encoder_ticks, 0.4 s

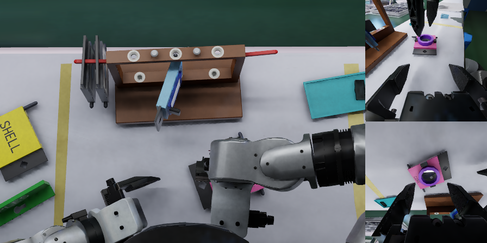R joints -92 -51 89 -37 -11 10 75, 188 -57 62, 7 -2 -100, 7 100 -2, 63. L joints -16 80 -72 -36 -32 -11 3, 137 37 34, 34 -83 -44, -92 -38 0, 82. Camera 87 5 847, 22 1 -98, 0 -100 -1
1005,1471,3063,1629,1927,2167,2899,63,1861,2962,1234,1638,1689,1919,2078,82

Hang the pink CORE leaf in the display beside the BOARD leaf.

999,1486,3065,1583,1995,2407,2886,63,1867,2969,1230,1636,1695,1911,2079,82
